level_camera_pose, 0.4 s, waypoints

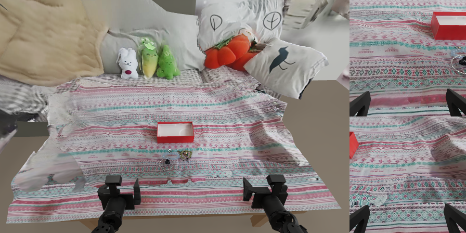R 306 612 287, -1 35 94, 100 1 0, 89. L -181 619 283, 0 37 93, 100 -2 1, 89. Base. Camera 720, 0 70 71, 100 -1 0
R577653322499535594600501500089 L455655321500537593600498501089 B500500500

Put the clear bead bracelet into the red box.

L455655321501537593600498500089 B502500500
